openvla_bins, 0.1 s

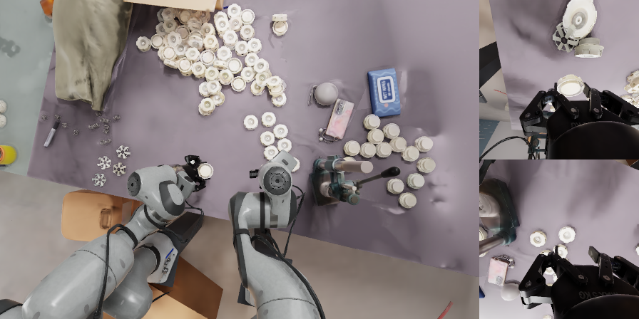R 110 47 893, 5 -1 100, -100 6 5, 74. L -139 47 940, 46 -7 88, -22 -97 4, 64. Camera 1025, -6 -1 -100

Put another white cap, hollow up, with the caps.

117 118 119 138 116 120 230 129 121 124 111 138 119 67
